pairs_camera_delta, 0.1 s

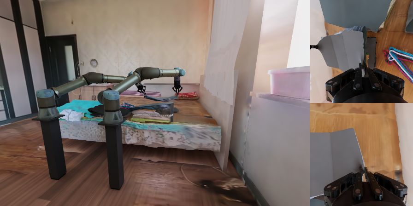R 288 -118 1641, 8 95 32, 98 -1 -21, 12. L -136 -129 1716, 53 80 27, -84 51 16, 11. Camera 438, 0 -98 -18

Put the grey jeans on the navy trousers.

R: position x=+4 y=+11 z=+13 rotation rx=-0.1 ry=-0.2 rz=-0.5 grip=-12 | L: position x=+3 y=+10 z=+11 rotation rx=-0.2 ry=-0.3 rz=-1.0 grip=-11
